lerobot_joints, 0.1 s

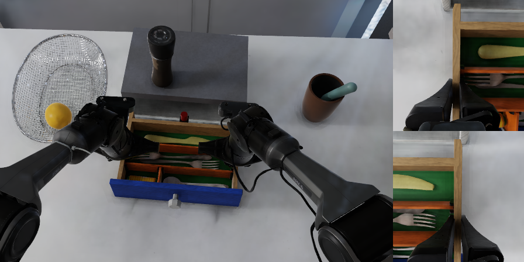R joints 33 118 -85 -6 52 37, 387 -92 53, 19 -2 -98, -5 -100 1, 9. L joints -24 113 -74 3 41 -24, 399 153 48, 25 -3 -97, -6 -100 1, 9. Camera 5 7 861, 49 -1 -87, 2 -100 3
{"right_j1.pos": 33.4, "right_j2.pos": 118.5, "right_j3.pos": -84.5, "right_j4.pos": -5.9, "right_j5.pos": 51.5, "right_j6.pos": 37.3, "right_grip.pos": 9, "left_j1.pos": -24.2, "left_j2.pos": 113.2, "left_j3.pos": -73.9, "left_j4.pos": 3.1, "left_j5.pos": 40.7, "left_j6.pos": -24.1, "left_grip.pos": 9}

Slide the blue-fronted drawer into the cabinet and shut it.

{"right_j1.pos": 33.2, "right_j2.pos": 117.7, "right_j3.pos": -84.5, "right_j4.pos": -5.6, "right_j5.pos": 50.8, "right_j6.pos": 37.3, "right_grip.pos": 0, "left_j1.pos": -24.3, "left_j2.pos": 111.6, "left_j3.pos": -74.4, "left_j4.pos": 4.2, "left_j5.pos": 41.3, "left_j6.pos": -24.4, "left_grip.pos": 0}
